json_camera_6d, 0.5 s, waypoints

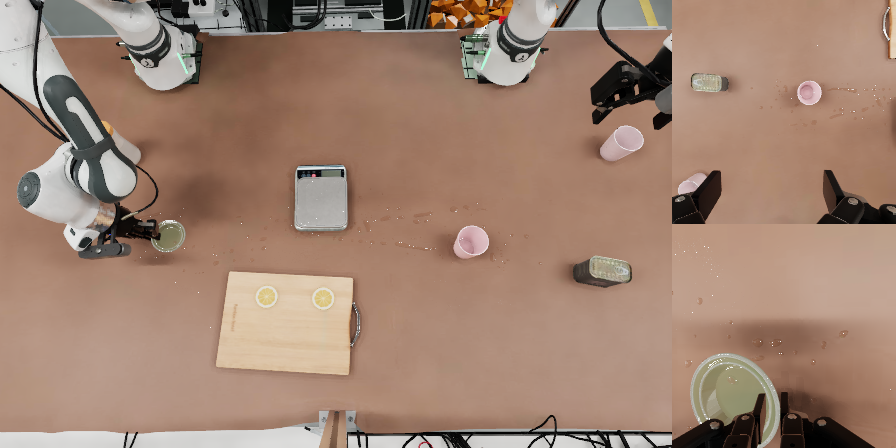R -497 33 1096, 28 30 91, -96 11 26, 14. L 428 -152 596, 1 34 94, -99 -12 6, 84. Camera 1063, -2 -32 -95
{"right": {"position": [-0.497, 0.033, 1.096], "rotation": [0.025, 0.947, -0.320, -0.960, 0.112, 0.255], "gripper": 0.014}, "left": {"position": [0.428, -0.152, 0.596], "rotation": [-0.135, 0.932, -0.337, -0.991, -0.122, 0.060], "gripper": 0.084}}

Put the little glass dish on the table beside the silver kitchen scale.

{"right": {"position": [-0.366, 0.028, 1.050], "rotation": [0.021, 0.950, -0.312, -0.962, 0.105, 0.253], "gripper": 0.000}, "left": {"position": [0.428, -0.152, 0.596], "rotation": [-0.135, 0.932, -0.337, -0.991, -0.122, 0.060], "gripper": 0.084}}
